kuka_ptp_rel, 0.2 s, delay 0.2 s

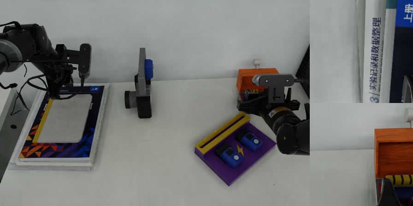R joints 14 118 -49 16 -45 -4, 494 -223 75, 93 3 -37, 1 -100 -4, 40. L joints -1 124 -106 -2 50 92, 536 287 98, 41 -2 -91, -91 3 -41, 0. Camera 6 29 581, 67 3 -74, 0 -100 -4

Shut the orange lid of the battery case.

R: PTP_REL {A1 -1.57, A2 1.13, A3 -4.89, A4 -0.91, A5 3.41, A6 -0.89}
R: GRIP(39.7)
